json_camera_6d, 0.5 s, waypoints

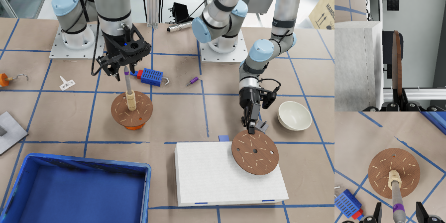R -130 -117 671, -6 51 86, -80 48 -34, 50. L 298 71 776, -15 85 -50, 5 -50 -86, 6. Camera 813, 6 -50 -86
{"right": {"position": [-0.130, -0.117, 0.671], "rotation": [0.591, 0.709, -0.385, -0.805, 0.484, -0.343], "gripper": 0.050}, "left": {"position": [0.298, 0.071, 0.776], "rotation": [0.987, 0.158, -0.030, 0.054, -0.501, -0.864], "gripper": 0.006}}

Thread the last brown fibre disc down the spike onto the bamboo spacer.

{"right": {"position": [-0.157, -0.151, 0.669], "rotation": [0.609, 0.518, -0.600, -0.781, 0.524, -0.340], "gripper": 0.050}, "left": {"position": [0.298, 0.071, 0.775], "rotation": [0.987, 0.158, -0.030, 0.054, -0.502, -0.863], "gripper": 0.000}}
